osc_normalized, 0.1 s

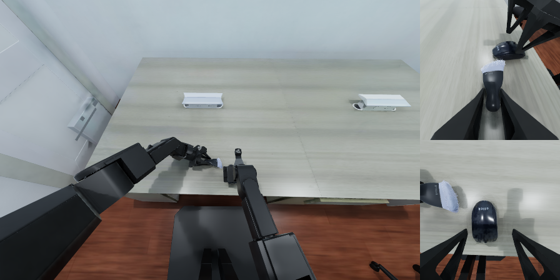R 402 -93 47, 26 1 -97, 2 -100 0, 83. L 474 38 32, -9 -82 -56, -99 12 0, 29. Base. Camera 219 27 679, 51 0 -86, 0 -100 0

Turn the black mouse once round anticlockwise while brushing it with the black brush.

[-0.002, 0.019, 0.002, 0.003, 0.000, 0.019, -0.67, 0.000, 0.000, 0.000, 0.000, 0.000, 0.000, 1.00, 0.000, 0.000, 0.000]
